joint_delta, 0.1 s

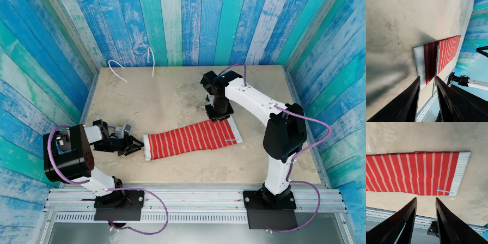R joints 33 112 97 -75 0 17, 312 -106 128, -1 -1 -100, 26 -96 1, 30. L joints 19 93 35 -38 51 8, 226 242 38, 18 -76 -62, 16 -60 79, 30. Camera -108 22 852, 49 2 -87, 1 -100 -2

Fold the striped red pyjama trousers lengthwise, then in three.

R500500500500500500499 L499492503491493497501
